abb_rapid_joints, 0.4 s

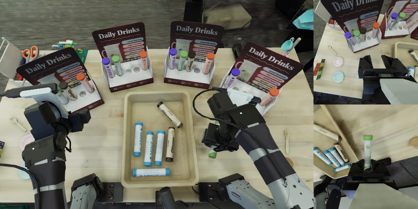R joints 18 67 58 -82 1 36, 153 -201 118, -2 -2 -100, -32 -95 3, 27. L joints 21 49 46 -43 9 9, 268 319 184, 70 10 -71, 14 -99 0, 49. Camera -13 3 844, 43 1 -90, 0 -100 -2
T_ROB_R: MoveAbsJ [17.5,67.4,58.2,-82.0,1.3,36.2], vmax, fine, tool0;
T_ROB_R: g_MoveTo 26.8;
T_ROB_L: MoveAbsJ [20.6,49.1,46.0,-43.0,8.7,9.4], vmax, fine, tool0;
T_ROB_L: g_MoveTo 48.8;

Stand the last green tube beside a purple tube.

T_ROB_R: MoveAbsJ [9.0,66.1,45.9,-70.3,-0.1,27.9], vmax, fine, tool0;
T_ROB_R: g_MoveTo 10.4;
T_ROB_L: g_MoveTo 49.6;
